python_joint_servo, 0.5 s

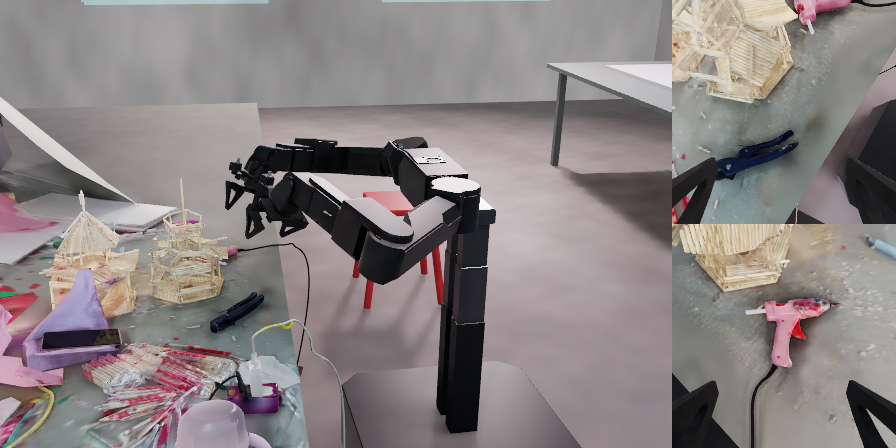R joints -73 55 64 -109 -82 -12 65, 599 -196 129, 50 41 -76, 63 -78 0, 99. L joints 92 -51 -77 113 85 1 -69, 555 139 179, 43 -39 -81, -84 -50 -20, 99. Torso joints 180. Base. Camera 686 1889 840, -16 -93 -34, -99 17 0
right.servo_j([-1.281, 0.953, 1.116, -1.895, -1.425, -0.207, 1.132])
right.gripper.move(0.099)
left.servo_j([1.611, -0.891, -1.352, 1.974, 1.478, 0.022, -1.203])
left.gripper.move(0.099)
torso.move(0.180)
base.move(0.000, 0.000, 0.000)

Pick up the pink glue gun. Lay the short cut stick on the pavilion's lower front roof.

right.servo_j([-1.276, 0.953, 1.113, -1.901, -1.425, -0.207, 1.136])
right.gripper.move(0.100)
left.gripper.move(0.100)
